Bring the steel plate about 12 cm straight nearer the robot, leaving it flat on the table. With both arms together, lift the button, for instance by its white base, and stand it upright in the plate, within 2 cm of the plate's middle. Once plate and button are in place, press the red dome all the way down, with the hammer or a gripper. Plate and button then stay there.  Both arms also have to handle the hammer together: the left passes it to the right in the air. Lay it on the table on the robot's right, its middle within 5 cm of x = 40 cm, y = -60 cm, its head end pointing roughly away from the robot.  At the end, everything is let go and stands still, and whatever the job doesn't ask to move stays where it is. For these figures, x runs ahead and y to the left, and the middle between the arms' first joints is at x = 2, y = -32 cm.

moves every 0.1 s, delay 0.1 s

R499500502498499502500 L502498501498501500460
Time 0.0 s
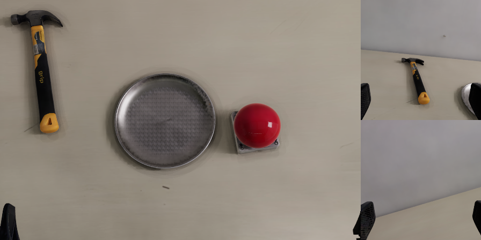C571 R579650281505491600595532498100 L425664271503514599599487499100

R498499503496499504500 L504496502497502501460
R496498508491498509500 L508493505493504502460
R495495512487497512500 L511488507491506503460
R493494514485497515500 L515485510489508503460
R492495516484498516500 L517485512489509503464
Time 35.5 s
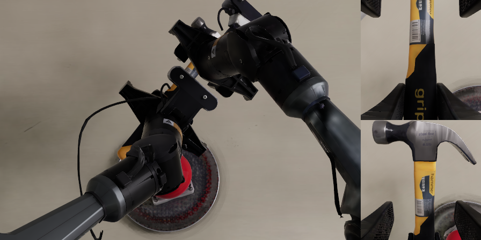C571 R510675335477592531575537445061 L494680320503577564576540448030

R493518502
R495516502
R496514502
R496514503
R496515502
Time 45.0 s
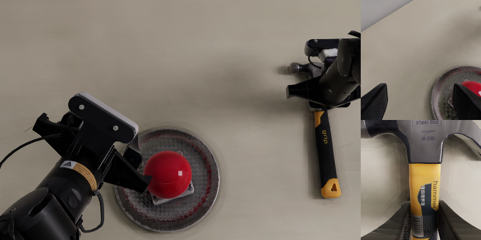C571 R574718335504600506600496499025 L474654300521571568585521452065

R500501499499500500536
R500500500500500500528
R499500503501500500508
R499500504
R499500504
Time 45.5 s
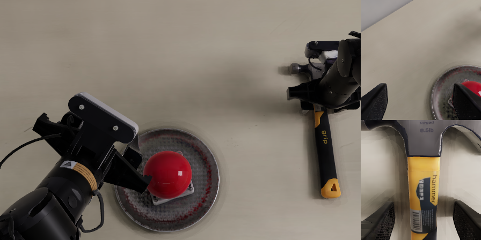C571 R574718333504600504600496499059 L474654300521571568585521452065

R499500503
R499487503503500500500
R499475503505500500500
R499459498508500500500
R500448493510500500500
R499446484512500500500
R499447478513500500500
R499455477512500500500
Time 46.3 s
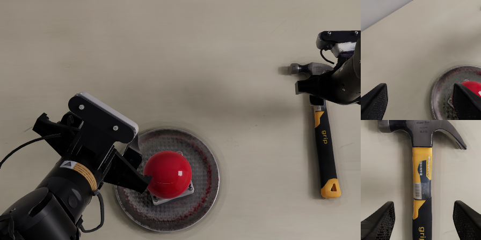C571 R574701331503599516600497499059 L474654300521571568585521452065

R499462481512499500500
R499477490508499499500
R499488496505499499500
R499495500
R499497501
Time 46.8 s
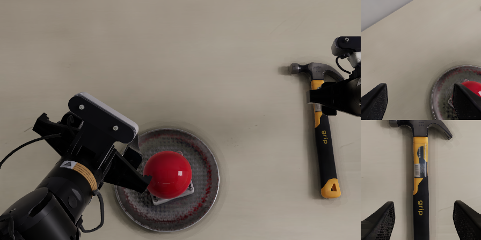C571 R575689325503596526600497498059 L474654300521571568585521452065

R498497502
R498497502
R499498501
hold
hold
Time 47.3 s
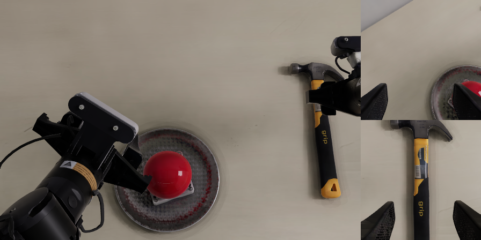C571 R574689325504596528600497498059 L474654300521571568585521452065

hold
hold
hold
hold
hold
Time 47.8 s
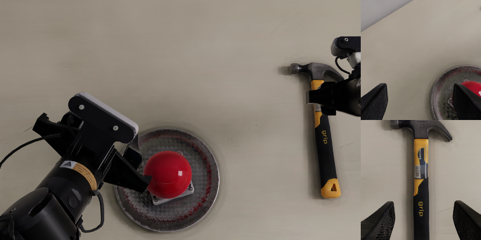C571 R574689325504596528600497499059 L474654300521571568585521452065

hold
hold
hold
hold
hold
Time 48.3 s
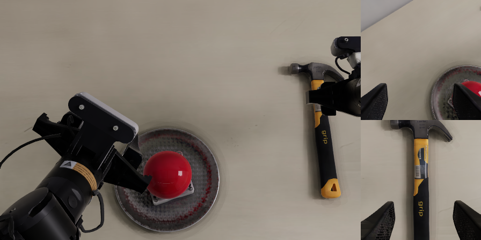C571 R574689325504596528600497499059 L474654300521571568585521452065

hold
hold
hold
hold
hold
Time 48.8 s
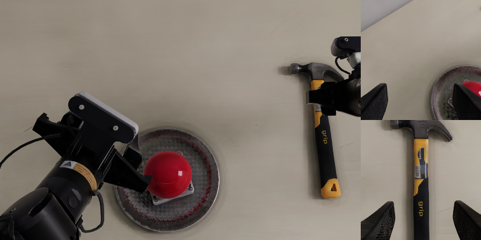C571 R574689325504596528600497499059 L474654300521571568585521452065

done
